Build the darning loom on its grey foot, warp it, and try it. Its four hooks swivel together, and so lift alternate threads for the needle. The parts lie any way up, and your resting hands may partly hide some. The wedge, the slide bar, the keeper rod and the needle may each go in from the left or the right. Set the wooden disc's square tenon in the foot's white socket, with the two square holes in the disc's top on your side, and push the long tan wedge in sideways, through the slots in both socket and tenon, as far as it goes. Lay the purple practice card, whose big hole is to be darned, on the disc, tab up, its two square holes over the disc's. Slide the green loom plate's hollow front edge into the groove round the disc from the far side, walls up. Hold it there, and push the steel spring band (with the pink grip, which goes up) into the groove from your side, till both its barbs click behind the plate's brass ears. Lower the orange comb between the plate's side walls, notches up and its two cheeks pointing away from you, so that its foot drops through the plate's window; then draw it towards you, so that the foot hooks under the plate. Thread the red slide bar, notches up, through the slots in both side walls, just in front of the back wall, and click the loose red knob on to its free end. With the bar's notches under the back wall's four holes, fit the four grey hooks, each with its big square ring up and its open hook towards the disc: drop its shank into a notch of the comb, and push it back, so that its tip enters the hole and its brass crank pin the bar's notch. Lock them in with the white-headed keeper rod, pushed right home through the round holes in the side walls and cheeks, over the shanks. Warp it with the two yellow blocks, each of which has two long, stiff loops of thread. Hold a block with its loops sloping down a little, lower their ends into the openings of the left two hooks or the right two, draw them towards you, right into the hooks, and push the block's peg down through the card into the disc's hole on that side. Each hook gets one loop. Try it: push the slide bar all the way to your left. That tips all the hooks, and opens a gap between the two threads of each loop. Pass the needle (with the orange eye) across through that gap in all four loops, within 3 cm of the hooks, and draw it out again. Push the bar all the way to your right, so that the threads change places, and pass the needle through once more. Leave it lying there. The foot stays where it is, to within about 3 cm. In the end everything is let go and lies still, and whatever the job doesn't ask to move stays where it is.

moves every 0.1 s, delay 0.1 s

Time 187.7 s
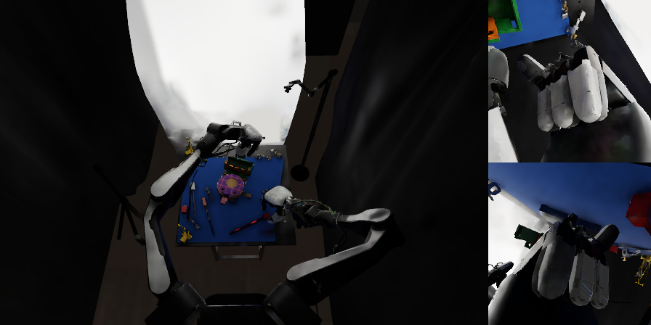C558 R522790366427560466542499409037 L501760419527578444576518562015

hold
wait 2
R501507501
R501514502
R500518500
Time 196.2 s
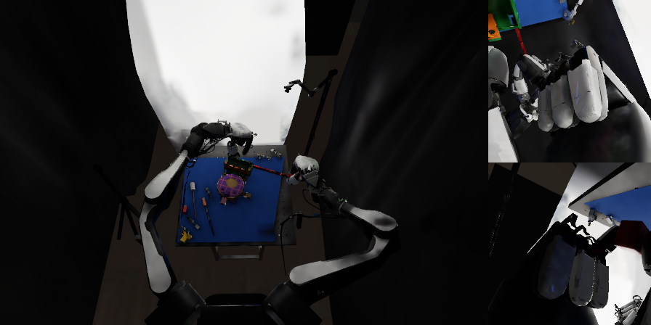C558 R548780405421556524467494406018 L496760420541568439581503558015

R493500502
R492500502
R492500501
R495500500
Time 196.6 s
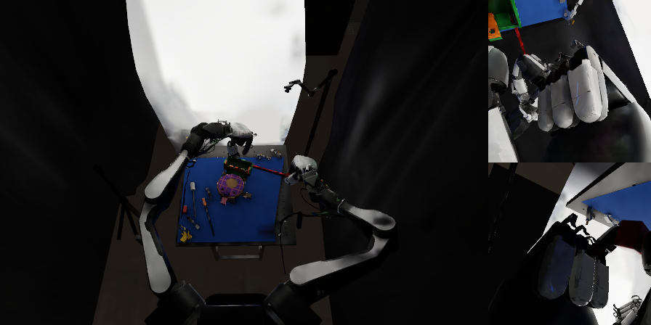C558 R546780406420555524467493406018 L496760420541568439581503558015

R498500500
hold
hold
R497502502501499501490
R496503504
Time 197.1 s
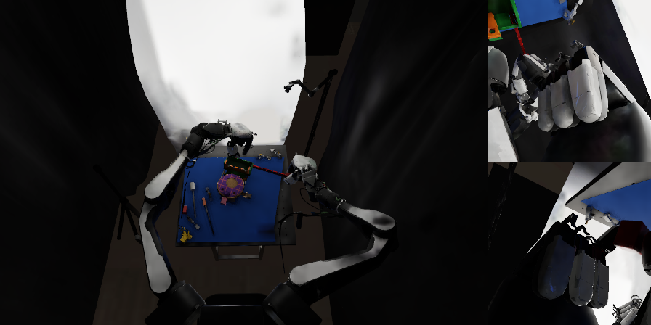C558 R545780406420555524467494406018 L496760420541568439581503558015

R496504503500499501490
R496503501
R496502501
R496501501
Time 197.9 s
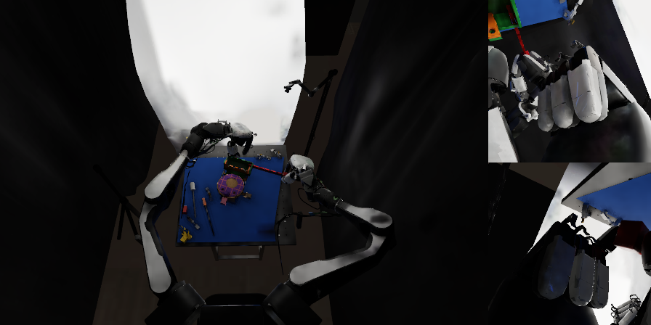C558 R543781407419554524468494405018 L496760420541568439581503558015

R497500502500499500490
R494500504
R493501503
R493501502
R493500502
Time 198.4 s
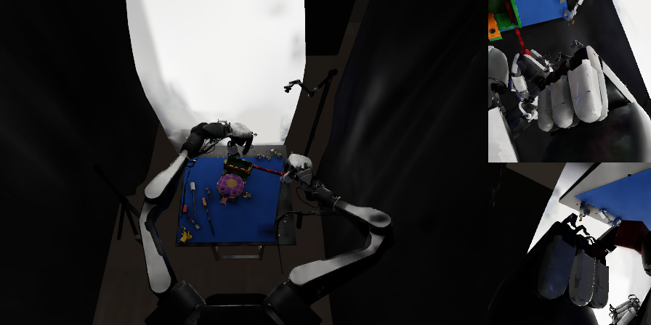C558 R541781408419554523469494405018 L496760420541568439581503558015

R492500502
R492501502
R494501502
R497500501
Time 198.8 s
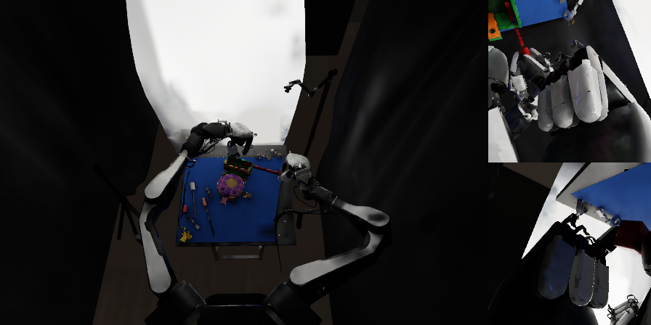C558 R539781409419554523469494405018 L496760420541568439581503558015

hold
hold
hold
R494500502
R489500503
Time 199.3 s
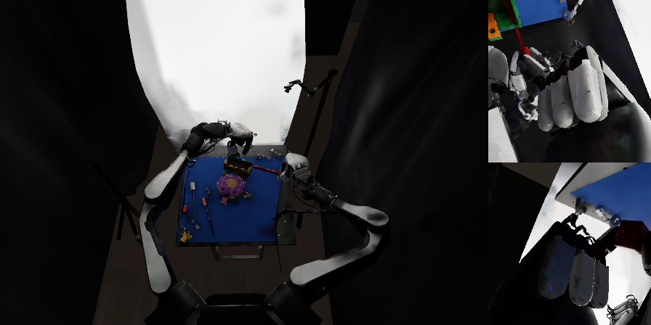C558 R538781409419554523469494405018 L496760420541568439581503558015

R485501504
R486501504
R488500503
R490500502
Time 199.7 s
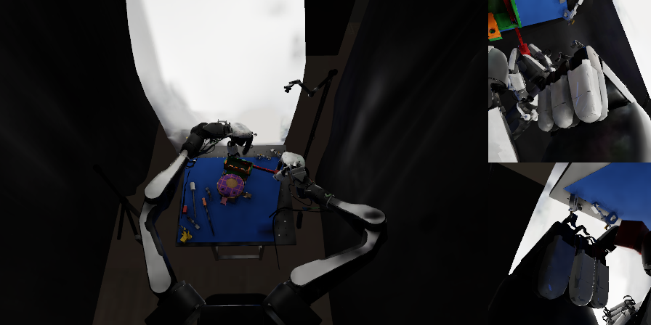C558 R534781411419554523469494405018 L496760420541568439581503558015

R491500502
R491500502
R492500502
R493500502
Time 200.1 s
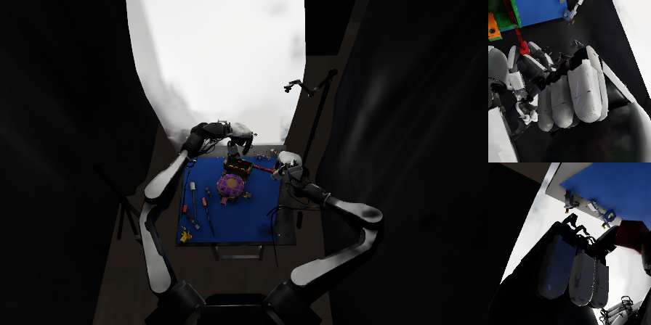C558 R531781411419554523469494405018 L496760420541568439581503558015

R495500501
R497500500
hold
hold
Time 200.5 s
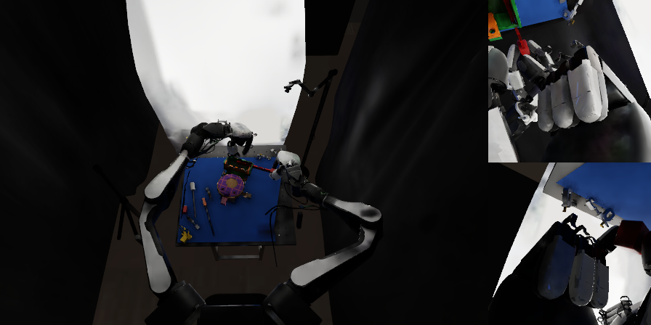C558 R530781412419554523469494405018 L496760420541568439581503558015

hold
R493500502
R486500504
R488500504
R489500503
R489500503
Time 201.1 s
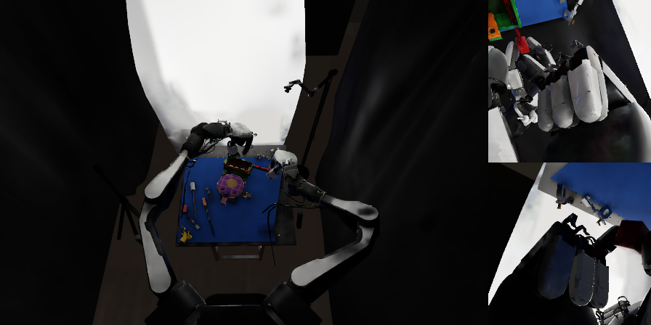C558 R526781413419554522469494405018 L496760420541568439581503558015

R489500503
R491500502
R493499502
R493499502
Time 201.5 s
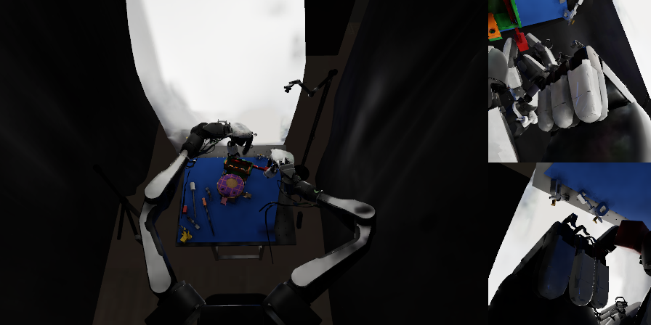C558 R523781414419554523469494405018 L496760420541568439581503558015

R493499503
R493499502
R494499502
R496500501
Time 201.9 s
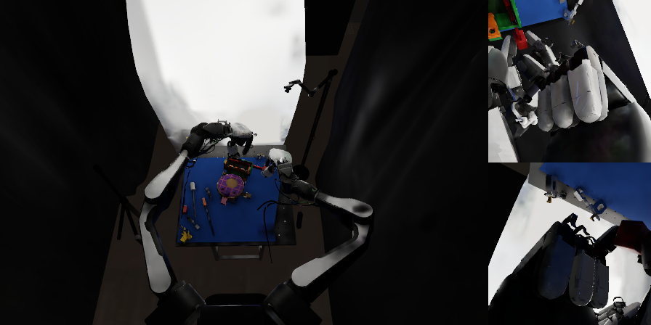C558 R521781415419554523469494405018 L496760420541568439581503558015

R498500501
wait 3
R499499501
R497499501
R495499502
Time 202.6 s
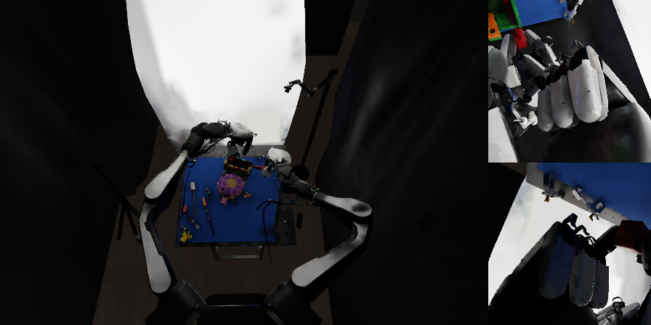C558 R520781415419554523469494405018 L496760420541568439581503558015

R493500502
R493500502
R494499502
R496500501
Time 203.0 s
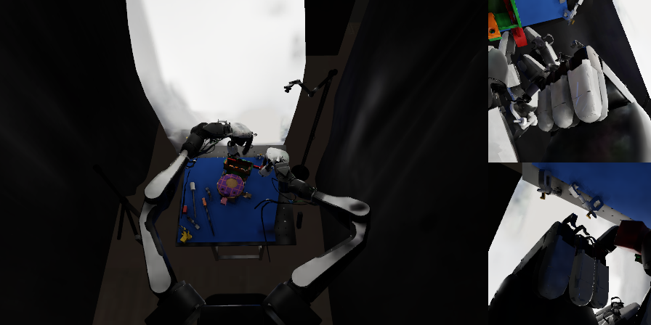C558 R518781416419554523469494405018 L496760420541568439581503558015

R496500501
R497500501
hold
hold
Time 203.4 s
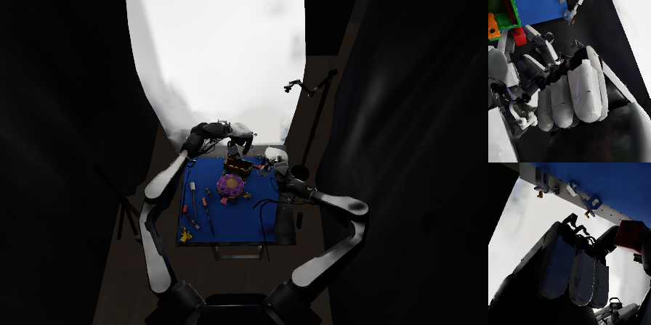C558 R517781416419554523469494405018 L496760420541568439581503558015

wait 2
R496499501
R491499503
R491500502
R491500502
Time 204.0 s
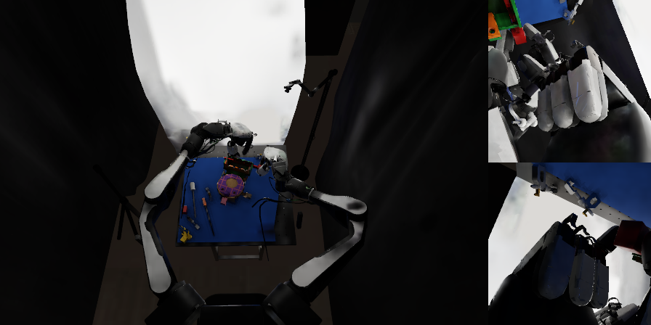C558 R515781417419554523469493405018 L496760420541568439581503558015

R492499502
R492499502
R492499502
R492500502
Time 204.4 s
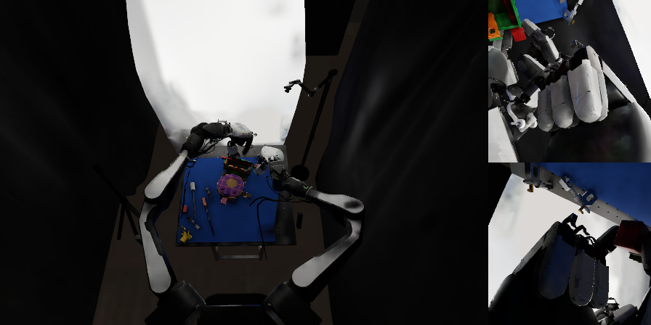C558 R513780418419554523469493405018 L496760420541568439581503558015

R493500502
R493499502
R496499501
R498500500
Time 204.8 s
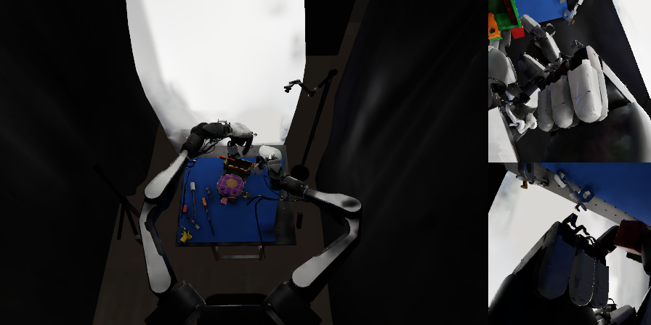C558 R511780418419554522469493405018 L496760420541568439581503558015

hold
hold
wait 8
L501489515505494498518
L502478530510489496518
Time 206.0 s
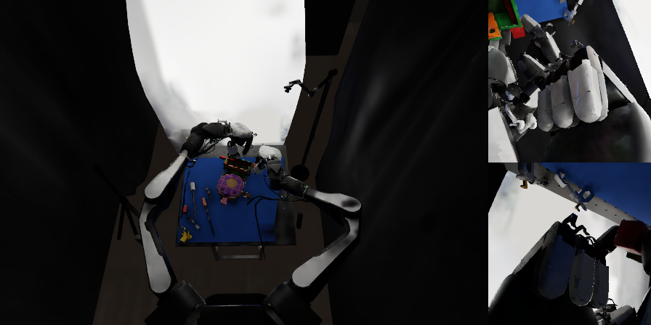C558 R511780418419554523469493405018 L496759422542569441580502560019

L498470538513486494514
L494470537513486495510
L483473536513485496507
L477475535513485497506
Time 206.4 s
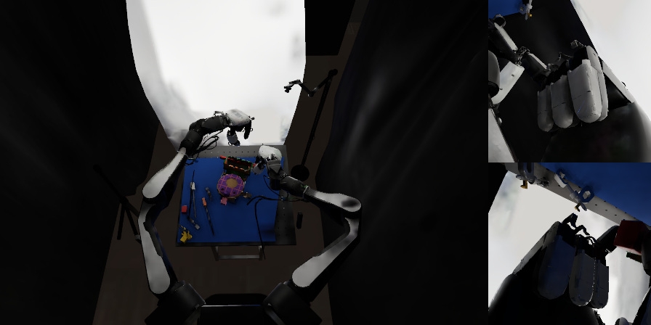C558 R511780418419554523469493405018 L495748436557574463567485572028

L471480529512487498505
L468484524510488499505
L471488519508489500500
L468492516508490501500
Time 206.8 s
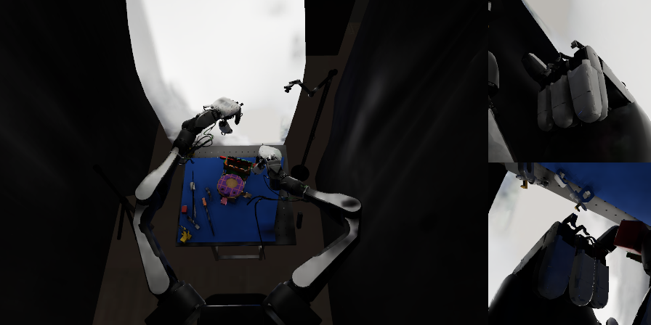C558 R511780418419554523469493405018 L485741446563576483554473580029

L466494514508490502500
L463496513507490502500
L460498512507490503500
L459500509507490503500
